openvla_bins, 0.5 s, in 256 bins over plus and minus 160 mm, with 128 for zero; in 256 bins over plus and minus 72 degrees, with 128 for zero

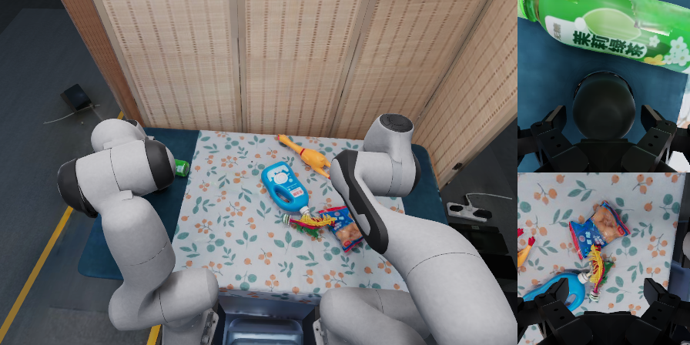R 289 69 912, -1 54 84, -6 84 -54, 85. L -432 29 1237, -1 55 83, 100 1 1, 85. Camera 1112, 1 -54 -84

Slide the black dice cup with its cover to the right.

128 128 128 128 128 128 255 128 133 135 128 128 128 255
